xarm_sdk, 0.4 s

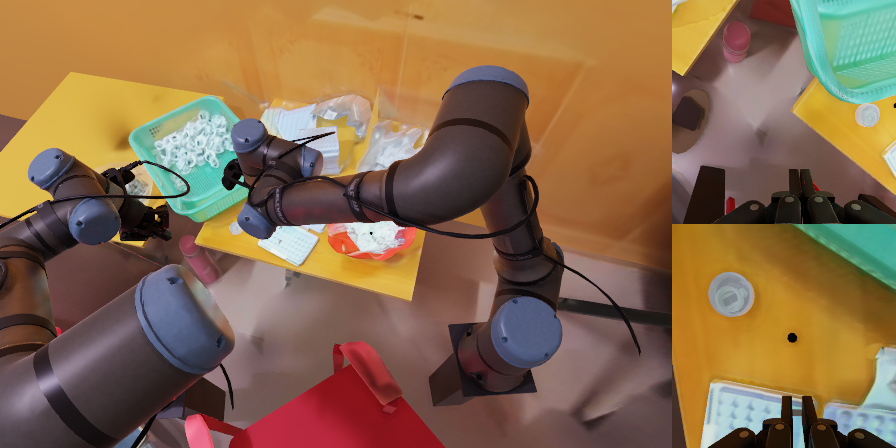R 399 118 44, 0 0 -100, 91 -41 0, 10. L 310 360 125, 10 -29 -95, 32 -90 30, 4. Camera -193 -28 964, 52 -2 -86, -6 -100 -1
right.set_servo_cartesian([399.3, 118.1, 44.0, 179.8, -0.2, 65.7])
right.set_gripper_position(101)
left.set_servo_cartesian([309.6, 359.7, 125.0, 162.3, 0.0, 19.9])
left.set_gripper_position(36)

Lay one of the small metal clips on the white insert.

right.set_servo_cartesian([397.2, 157.0, 42.4, 179.8, -0.3, 46.9])
right.set_gripper_position(0)
left.set_servo_cartesian([309.4, 359.6, 124.8, 162.3, 0.1, 19.9])
left.set_gripper_position(39)
